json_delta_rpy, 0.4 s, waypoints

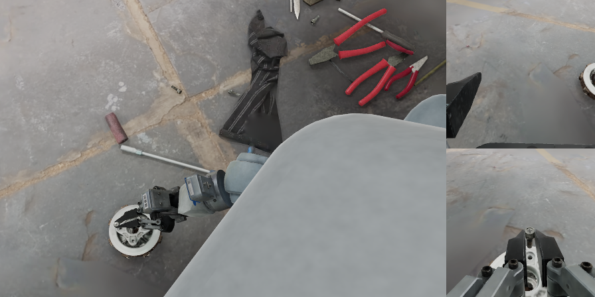R 379 -8 95, 59 69 -43, 76 -65 0, 10. L 295 202 237, 80 -14 -58, -16 -99 1, 101. Camera 88 28 1203, 19 -25 -95, -80 -61 0

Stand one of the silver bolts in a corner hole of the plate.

{"right": {"position": {"x": 1.3, "y": 1.1, "z": -6.0}, "rotation": {"roll": 0.1, "pitch": -0.2, "yaw": 0.0}, "grip": 0.00}}
